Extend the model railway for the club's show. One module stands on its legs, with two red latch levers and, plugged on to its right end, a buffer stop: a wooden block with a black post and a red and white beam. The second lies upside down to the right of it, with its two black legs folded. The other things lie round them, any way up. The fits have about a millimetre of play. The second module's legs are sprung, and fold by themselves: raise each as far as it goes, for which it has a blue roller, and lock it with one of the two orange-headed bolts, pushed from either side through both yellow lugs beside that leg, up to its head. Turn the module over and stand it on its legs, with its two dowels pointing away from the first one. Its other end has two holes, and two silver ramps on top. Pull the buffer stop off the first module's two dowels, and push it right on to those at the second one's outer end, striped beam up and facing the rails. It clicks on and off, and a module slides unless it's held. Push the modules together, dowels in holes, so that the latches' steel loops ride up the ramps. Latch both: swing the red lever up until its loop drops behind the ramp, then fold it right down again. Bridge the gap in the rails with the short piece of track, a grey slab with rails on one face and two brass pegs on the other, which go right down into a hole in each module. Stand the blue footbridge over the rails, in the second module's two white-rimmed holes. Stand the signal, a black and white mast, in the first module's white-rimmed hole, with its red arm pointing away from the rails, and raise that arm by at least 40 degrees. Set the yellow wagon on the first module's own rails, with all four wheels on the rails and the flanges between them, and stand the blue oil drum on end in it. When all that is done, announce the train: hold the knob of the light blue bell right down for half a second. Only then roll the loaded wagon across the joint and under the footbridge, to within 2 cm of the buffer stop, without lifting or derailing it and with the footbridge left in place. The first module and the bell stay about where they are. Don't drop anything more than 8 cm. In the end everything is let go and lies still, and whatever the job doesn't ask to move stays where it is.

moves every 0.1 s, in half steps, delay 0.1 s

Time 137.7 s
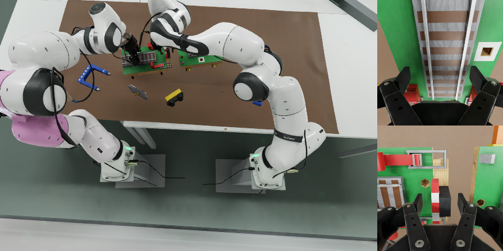C573 R478740420500600500599500516058e568667342 L444743412526596504484501599086e398629305

R506506498 L497514516
R506504498 L497512516
R506502496 L497512516
R506500494 L497512514
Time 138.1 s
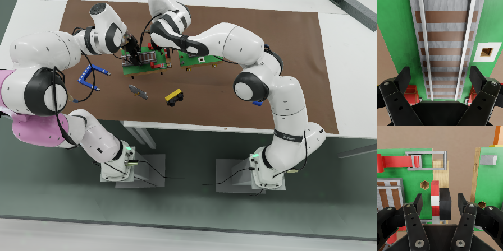C573 R478742420500600500599500516058e568667342 L444744412526596504484500599086e398629306

R506494492 L499510510
R504490492 L500506508
R504490492 L500500506
R502494494 L500496504
